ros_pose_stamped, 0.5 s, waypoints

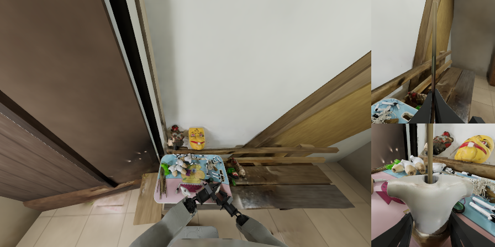R 354 -160 54, 78 63 -4, 63 -78 -1, 44. L 355 -146 240, 48 -87 10, -88 -48 1, 4. Base. Camera 156 60 957, 72 0 -70, 0 -100 0
right_pose: {position: {x: 0.3538, y: -0.1604, z: 0.0535}, orientation: {x: -0.681, y: -0.236, z: -0.652, w: 0.235}}
right_gripper: {position: 0.0436}
left_pose: {position: {x: 0.3553, y: -0.1459, z: 0.2404}, orientation: {x: 0.580, y: -0.339, z: 0.635, w: 0.380}}
left_gripper: {position: 0.0035}
base: {forward: 0.0000, left: 0.0000, turn_left: 0.000}

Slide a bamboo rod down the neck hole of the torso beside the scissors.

right_pose: {position: {x: 0.3538, y: -0.1603, z: 0.0536}, orientation: {x: -0.681, y: -0.237, z: -0.652, w: 0.236}}
right_gripper: {position: 0.0370}
left_pose: {position: {x: 0.3549, y: -0.1456, z: 0.2252}, orientation: {x: 0.581, y: -0.339, z: 0.635, w: 0.381}}
left_gripper: {position: 0.0000}
base: {forward: -0.0001, left: 0.0000, turn_left: 0.000}
